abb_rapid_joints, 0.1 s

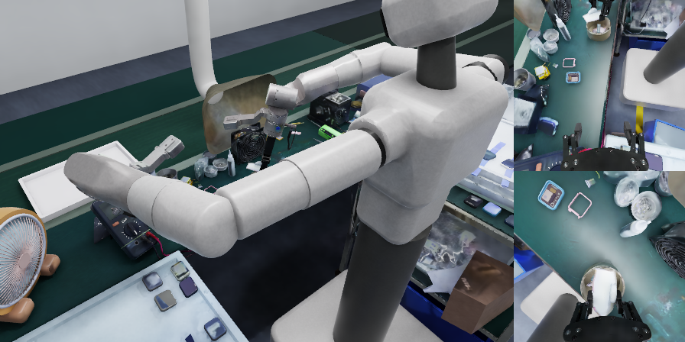R joints 80 3 -95 -76 135 56 -54, 414 91 84, 14 15 -98, 71 -70 0, 36. L joints -110 87 126 -75 -42 -11 -80, 356 430 151, 11 -61 -79, -99 -16 -1, 70. Camera -321 717 847, 60 -49 -63, -63 -77 0
T_ROB_R: MoveAbsJ [79.5,2.6,-94.9,-76.1,134.5,55.6,-54.4], vmax, fine, tool0;
T_ROB_R: g_MoveTo 36.3;
T_ROB_L: MoveAbsJ [-110.2,87.3,125.7,-75.2,-41.5,-10.7,-79.6], vmax, fine, tool0;
T_ROB_L: g_MoveTo 69.6;

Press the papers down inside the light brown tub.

T_ROB_R: MoveAbsJ [79.5,2.6,-94.9,-76.0,134.5,55.7,-54.3], vmax, fine, tool0;
T_ROB_R: g_MoveTo 33.6;
T_ROB_L: g_MoveTo 69.8;
